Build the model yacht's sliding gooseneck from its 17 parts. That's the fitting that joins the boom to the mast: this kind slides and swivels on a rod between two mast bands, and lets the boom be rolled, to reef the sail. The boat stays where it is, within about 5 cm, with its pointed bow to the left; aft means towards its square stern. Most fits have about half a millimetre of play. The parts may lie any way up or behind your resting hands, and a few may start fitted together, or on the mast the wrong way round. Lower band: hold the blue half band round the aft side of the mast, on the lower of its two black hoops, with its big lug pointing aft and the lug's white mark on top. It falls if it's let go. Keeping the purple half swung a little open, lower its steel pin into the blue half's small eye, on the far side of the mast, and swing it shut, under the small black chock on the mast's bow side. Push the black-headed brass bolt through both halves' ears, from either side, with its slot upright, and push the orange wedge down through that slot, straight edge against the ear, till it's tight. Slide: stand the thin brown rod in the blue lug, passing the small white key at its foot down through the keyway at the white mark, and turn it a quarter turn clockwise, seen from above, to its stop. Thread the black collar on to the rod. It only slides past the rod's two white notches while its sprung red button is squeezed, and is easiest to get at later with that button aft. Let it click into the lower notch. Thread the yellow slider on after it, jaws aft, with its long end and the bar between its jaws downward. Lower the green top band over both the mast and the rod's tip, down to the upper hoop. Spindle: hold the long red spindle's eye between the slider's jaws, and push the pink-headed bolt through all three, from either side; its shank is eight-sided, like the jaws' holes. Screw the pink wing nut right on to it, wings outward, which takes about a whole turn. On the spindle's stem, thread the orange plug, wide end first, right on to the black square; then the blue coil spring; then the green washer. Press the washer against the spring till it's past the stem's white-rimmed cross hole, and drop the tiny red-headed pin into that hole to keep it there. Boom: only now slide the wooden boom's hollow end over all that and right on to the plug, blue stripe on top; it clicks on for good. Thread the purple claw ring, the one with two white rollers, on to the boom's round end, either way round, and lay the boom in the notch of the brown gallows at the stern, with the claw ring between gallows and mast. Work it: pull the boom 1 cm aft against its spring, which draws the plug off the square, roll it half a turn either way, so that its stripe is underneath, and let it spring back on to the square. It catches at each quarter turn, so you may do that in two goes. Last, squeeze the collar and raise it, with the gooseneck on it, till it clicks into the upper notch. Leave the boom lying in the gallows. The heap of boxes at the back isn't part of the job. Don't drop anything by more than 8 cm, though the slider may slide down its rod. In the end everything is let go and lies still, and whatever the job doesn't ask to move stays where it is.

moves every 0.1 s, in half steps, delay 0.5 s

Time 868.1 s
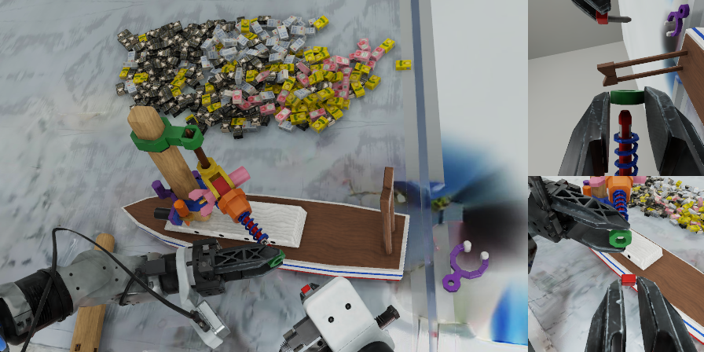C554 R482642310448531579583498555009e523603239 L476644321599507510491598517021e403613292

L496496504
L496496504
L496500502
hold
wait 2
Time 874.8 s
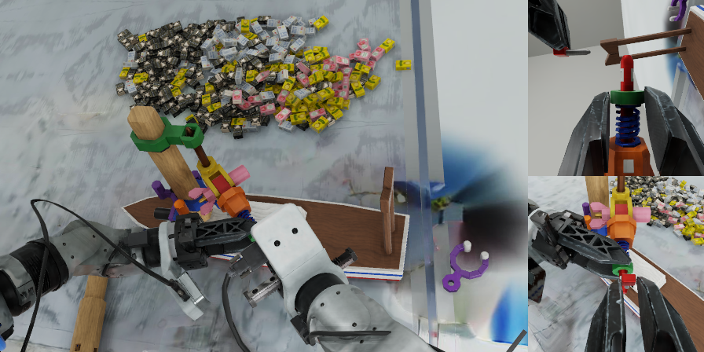C554 R473632321450540577584501555009e526602251 L471641328599506509493599515021e405609297

R497504510 L493500511
R501504508 L493500511
R503502506 L493500511
R502500504 L491502513504496502490
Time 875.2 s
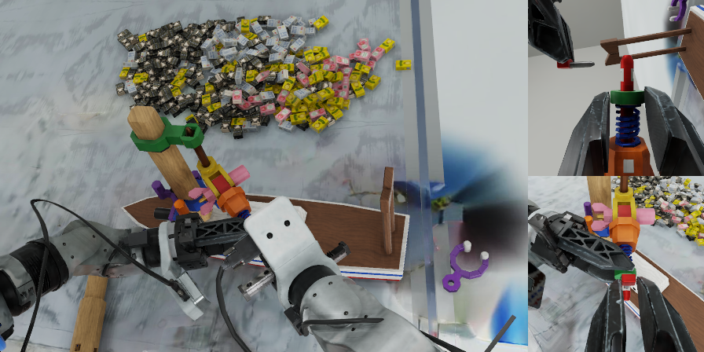C554 R471632323449542575583501556009e525603254 L471641328599506509493599515021e405609297

R502500504 L493500511
R502500504 L493500511
R502498504 L495500511
R502498504 L495500511
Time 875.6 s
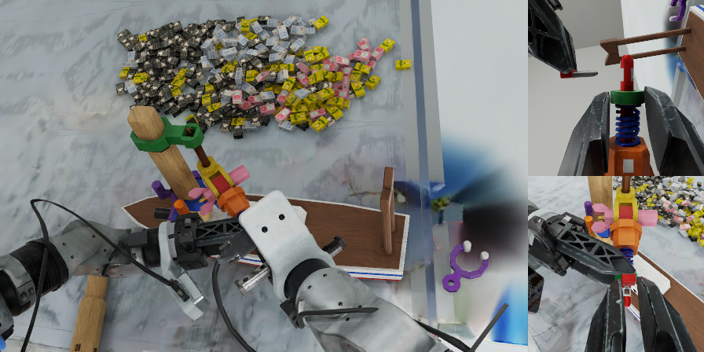C554 R470633324449543575583501556009e524604256 L471641328599506509493599515021e405609297

R502498504 L495500511
R502498504 L495500511
R502498504 L493500511
R502498504 L495500509
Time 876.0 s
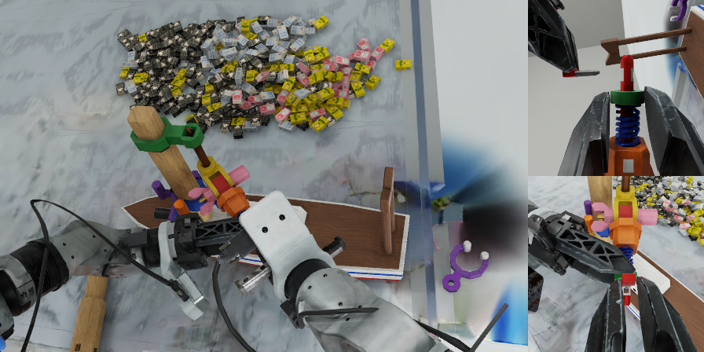C554 R471633324449543574583501556009e524604256 L471641329599506509493599515021e405609297

R502500504 L497500506
L497500506
L497500506
L497500506
L495500507
R498502502 L497500506
R498506502 L497500506
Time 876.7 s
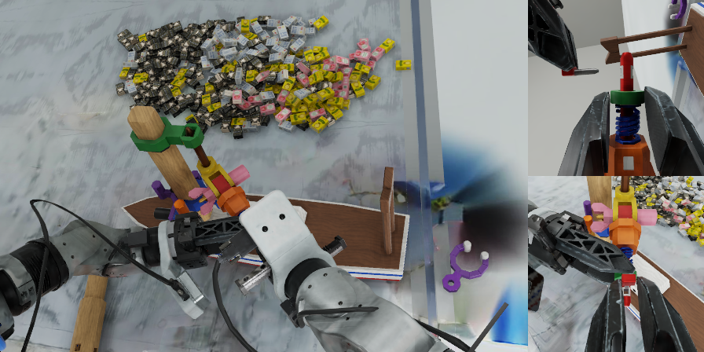C554 R471633324449543575583500556009e524604256 L470641329599506509493599516021e405609297

R496510502 L497500506
R496512500 L497500506
R496510498 L497500506
R498506498 L497500506
L497500506
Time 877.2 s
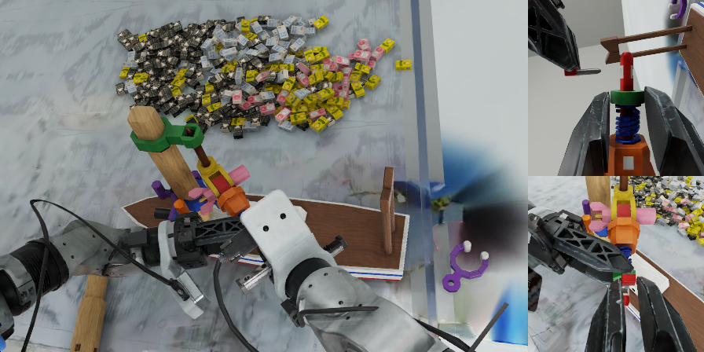C554 R471633325450543575583501556009e524604256 L470641329599506509493599516021e405609297

L496500504
L496500504
L496500504
L495502507
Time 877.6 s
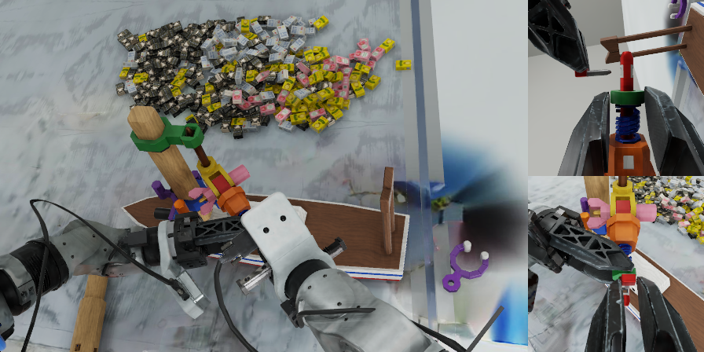C554 R471635325450543575583500555009e524605256 L470641329599506509493599516021e405609297

L495502507
L497500506
R498504500 L496500504
R498508500 L496500504
R498508500 L496500504
R500508502 L495502507
R500510502 L495502507
R500508502 L495502507
R500504500 L496500504
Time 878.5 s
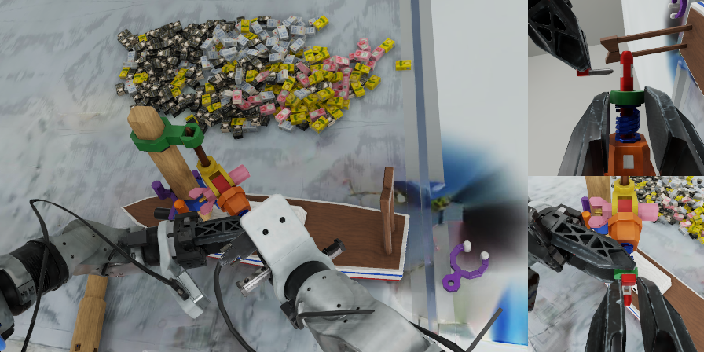C554 R470635325450543575583501556009e523605256 L470641329599506509493598516021e405609297

L496500504
L497498506
L495500507
L497500506
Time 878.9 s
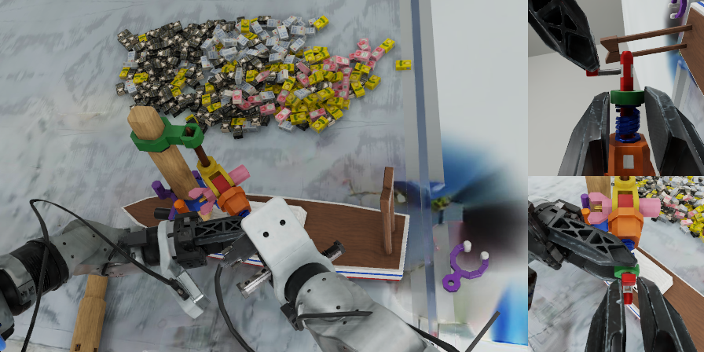C554 R470637325450543575583501556009e523606256 L470641329599506509493598516022e405609297

L497500506
L495500507
L496500504
R500502500511500505492 L496500504
R500504500519500508492 L497500506
R500506500517498508492 L495500507
R498506502510498503492 L495500507
R498506502 L497500506
R498508502 L495502507
R498508502 L495500507
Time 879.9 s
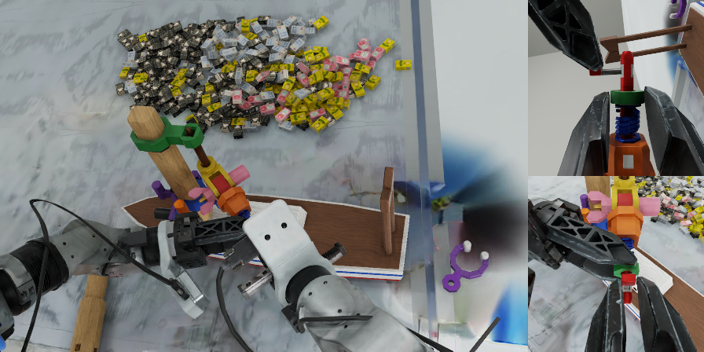C554 R470637325449540576583500555009e522606255 L470641329599506509493598516022e405609297

R498508502 L497500506
R498504502 L496500504
L496500504
L496500504
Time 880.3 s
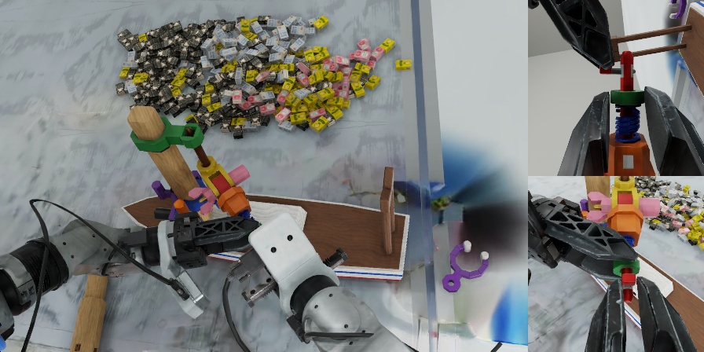C554 R470639325448535578583499555009e521608253 L470641329599506509493598516022e405609297

L495500507
L495500507
L497500506
L497500506
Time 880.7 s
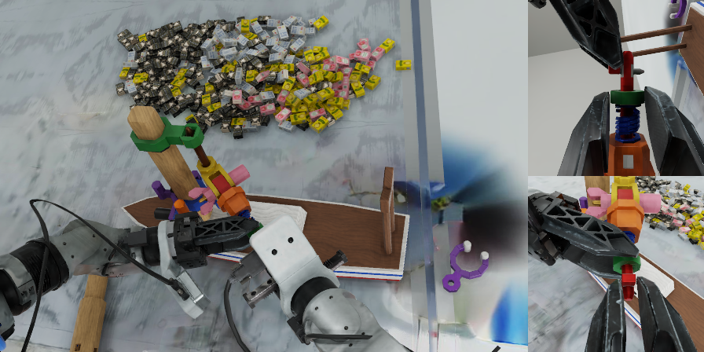C554 R470640325448535578583499555009e520609253 L470641329599506509493598516022e405609297

R500500500 L497500506
L496498504
L496498504
L496498504
R500500500500500500514 L495500507
R500500500500500500509 L495500507
R500500500500500500506 L495500507
L495500507
L495500507
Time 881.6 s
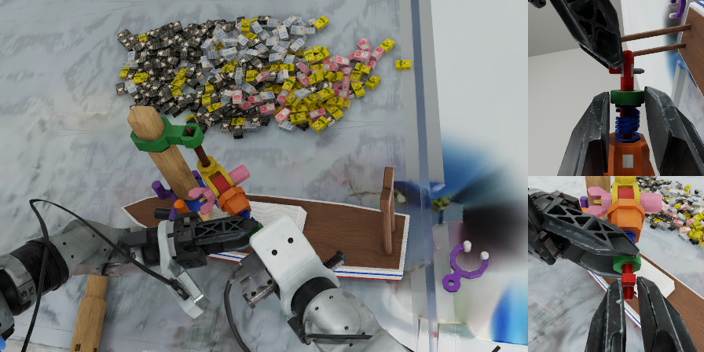C554 R470640325448535578583499556009e520609253 L470641329599506510492598516022e405609297

L495502507
L495500507
L495500507
L496500504
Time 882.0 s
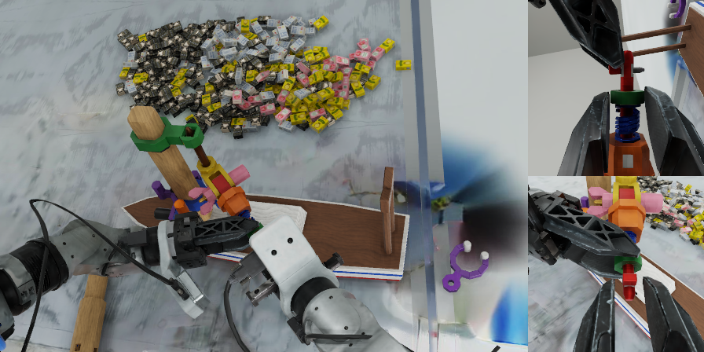C554 R470640325448535578583499556017e520609253 L470641329599506510492598516022e405609297

L497500506
L497500506
L497500506
L497500506
L496500504
R507494491 L500500500
R512492484 L504500496
R514488480 L502502496
R505488487 L500502500
R505488489 L500502500
R505490489 L502502498
R507492489 L502502498
R505492489 L502500496
R503492490 L502500498
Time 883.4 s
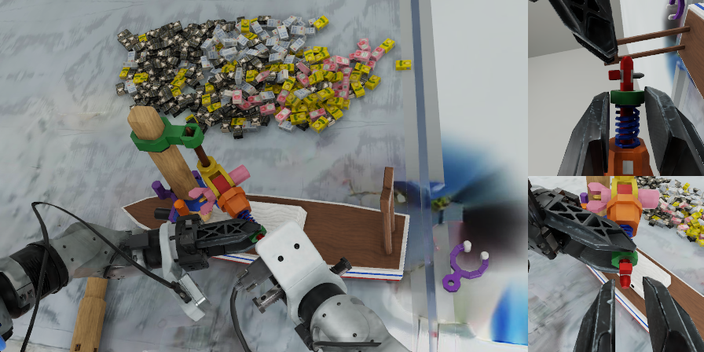C554 R472640323448536578583497556017e522607251 L471641328599507510492598517022e404609297

R505492489 L502500496
R505492491 L502502496
R503494494 L502500496
R500496496
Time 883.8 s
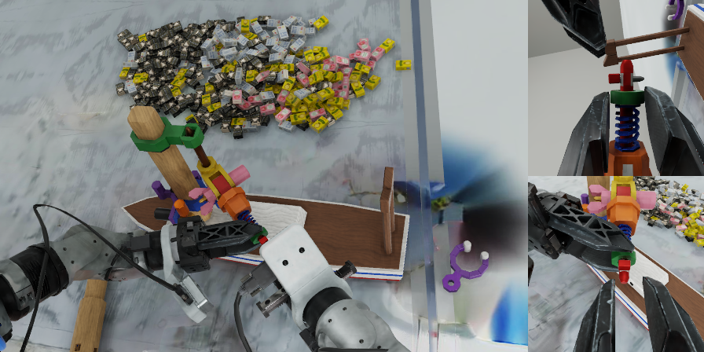C554 R473639322448535578583497556017e523606250 L471642328599507510491598517022e404609296

hold
hold
hold
hold
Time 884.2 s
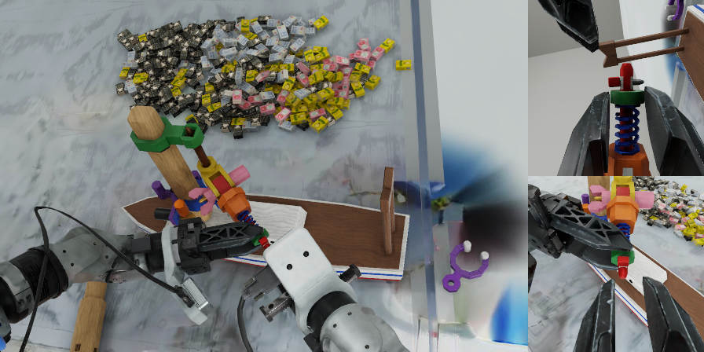C554 R474638320448535578583497556017e524605249 L471642328599507511491598517022e404610296

hold
hold
hold
L502500498498500500517
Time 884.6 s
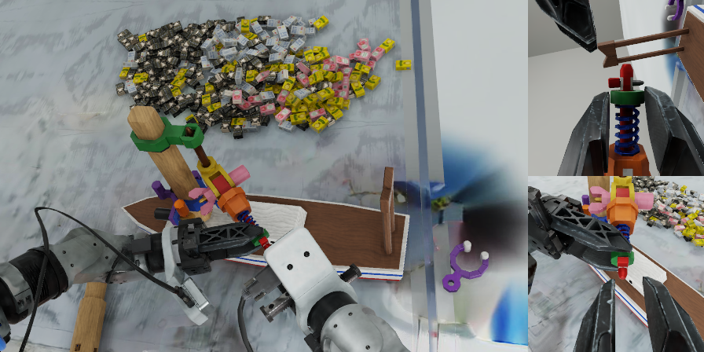C554 R474638320448535578583498556017e524605249 L471642327599507511491598517022e403610296

L504500496498500500517
L504500496500500500514
L509500487
L509500487
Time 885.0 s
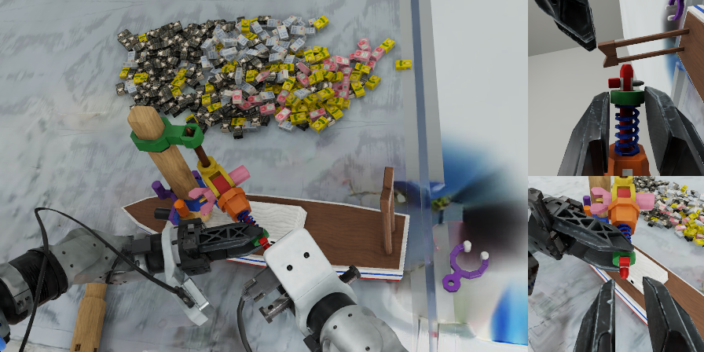C554 R474638320448535578583498556017e524605248 L471642327599507511491598517022e403610296

L509500487
L509500487
L507500489
L507500489
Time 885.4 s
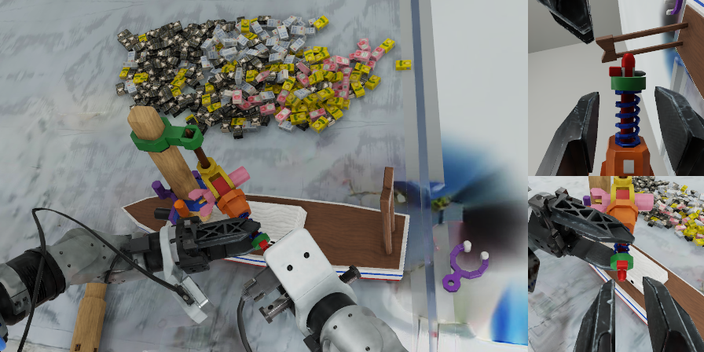C554 R474638320448535578583498556017e524605248 L471642328599507513490598517037e403610295

L507500489
L507500489
L507502489
L507500489
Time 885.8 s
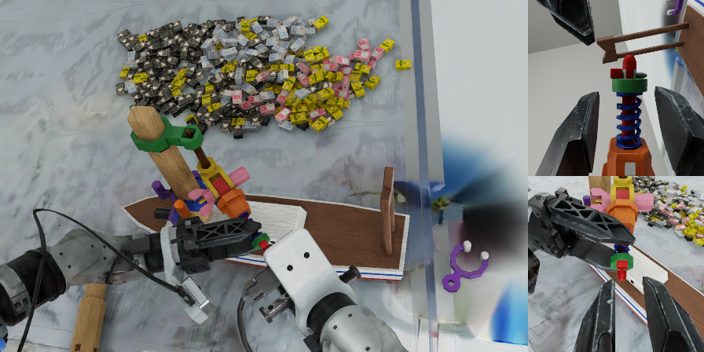C554 R474638320448535578583498556017e524605248 L471642328599507513490598517037e403610295

L505502489
L505502489
L505502489
L505502489
L505502489
L505502489
L505500489
L505500489
L505502491
L503502494
L503502494
L503502494
L503502494
L503502494
L479502490498504500523
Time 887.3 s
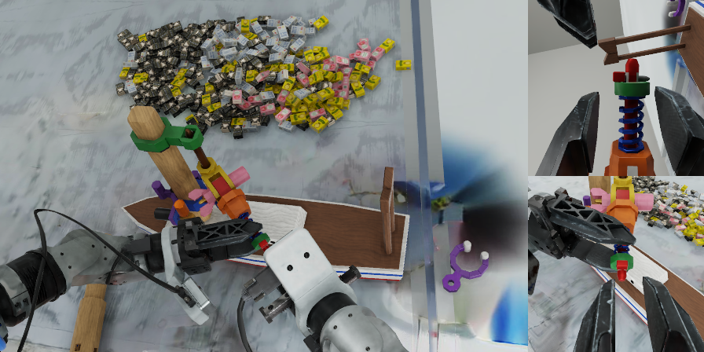C554 R474638320448535578583498556017e524605248 L471641328599507513491598517037e402610295

L456500487498504500523
L450502484490496497514
L457506481483490494500
L466504484475480489500
L469504490472474487500
L471504491470472485500
L471504493470470485500
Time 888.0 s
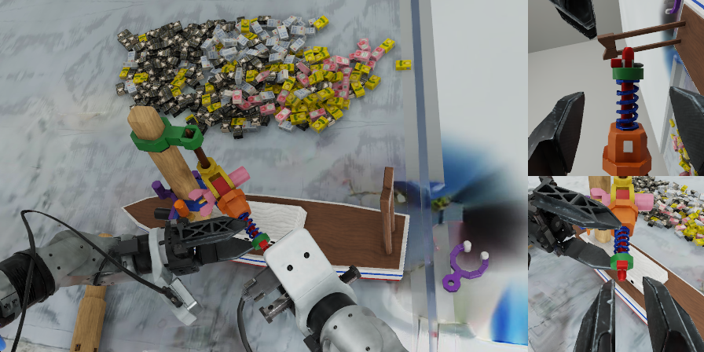C554 R474638320448535578583498556017e524605248 L466642328599508513490598516058e399609294

L467506494470470487500
L467506494470468487500
L467506494470468485500
L469506494470468485500
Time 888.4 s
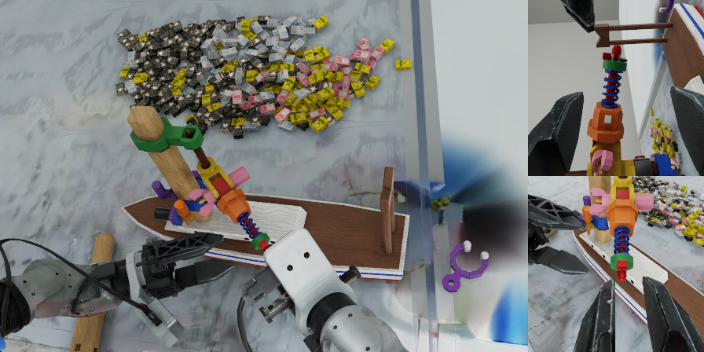C554 R474638320448535578583498556017e524605248 L459644324597506524494600500059e393611287

L467508492470470485500
L467510492470470487500
L467510492470470487500
L467510490470470487500
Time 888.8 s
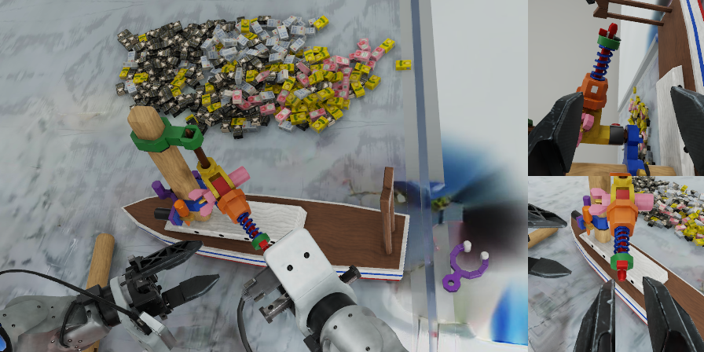C554 R474638320448535578583498556017e524605248 L453646323591506542502598482059e389612280

L467510490468470486500
L467512490468468486500
L466512488468468486500
L466514486468470488500
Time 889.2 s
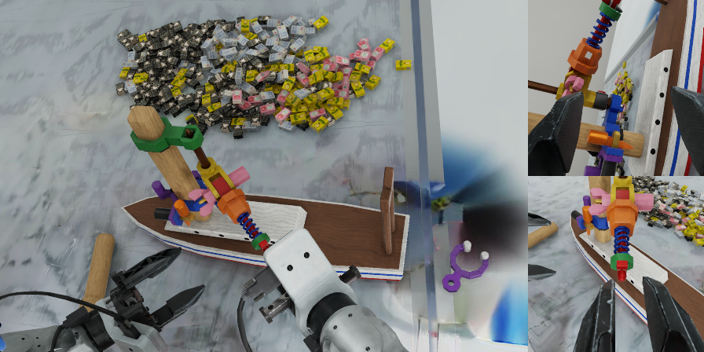C554 R474638320448535578583498556017e524605248 L446648322581508558515593466059e386612272

L466512486470470487500
L468514486470470487500
L468514486468470488500
L468516484468470486500
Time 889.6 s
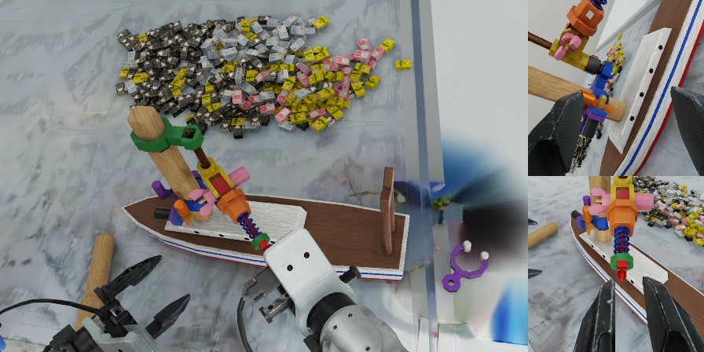C554 R474638320448535578583498556017e524605248 L439651321569515571529584454059e384612265

L468514484468470486500
L468516482468470486500
L468514482468470488500
L468516482468470488500
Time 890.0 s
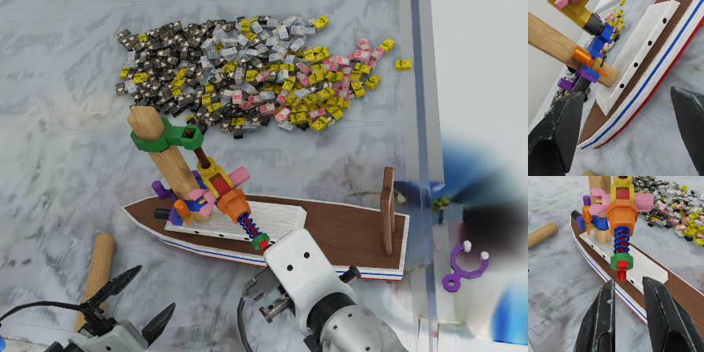C554 R474638320448535578583498556017e524605248 L433653320556524579544573447059e382610259

L468516482468470488500
L467516480468470486500
L467516480468470486500
L467516480468470488500
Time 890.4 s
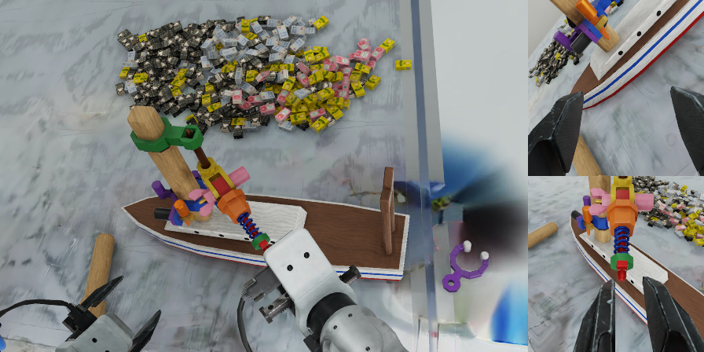C554 R474638320448535578583498556017e524605248 L426656318542535584560559445059e381609254

L467518480466470488500
L467518478466470488500
L467518478466468488500
L467518478468468488500
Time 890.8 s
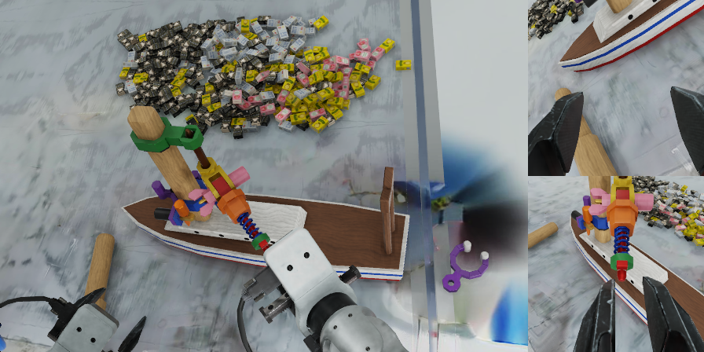C554 R474638320448535578583498556017e524605248 L419658316529547583574544449059e381607251

L465518478468468488500
L465518478466470488500
L465516478466468488500
L465518476466468488500
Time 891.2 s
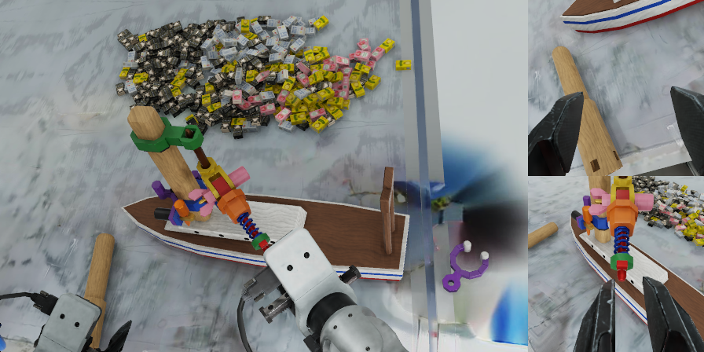C554 R474638320448535578583498556017e524605248 L413660314517560578586530458059e380605249

L478512480479480492500
L480512484481482492500
L480512484481482494500
L476514483479480492500
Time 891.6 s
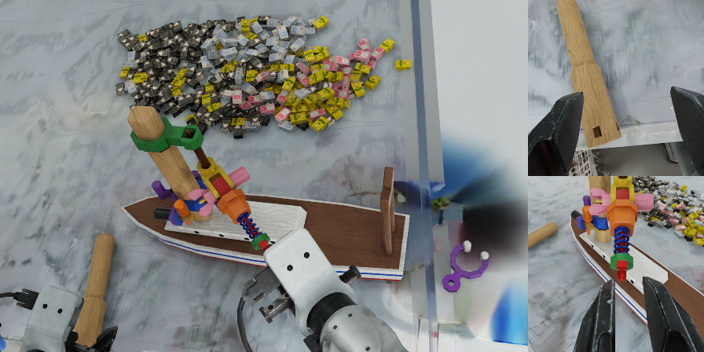C554 R474638320448535578583498556017e524605248 L407663312508573568594517471059e380605249

L482510484485486496500
L484510486488490497500
L485508490488490499500
L482510488488490499500
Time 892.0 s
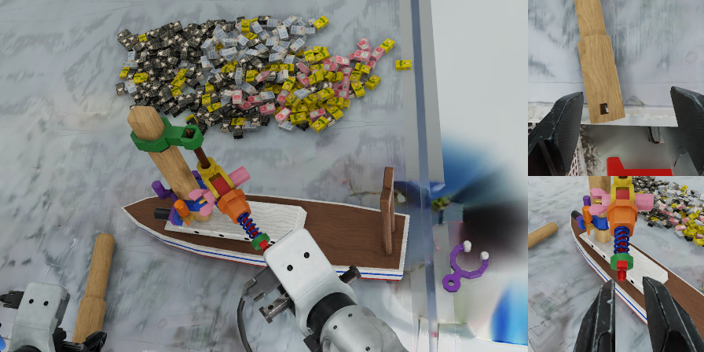C554 R474638320448535578583498556017e524605248 L403665310504581558598508482059e379604250

L482508488488490499500
L482508488490490499500
L482508488490490499500
L484508488490492499500
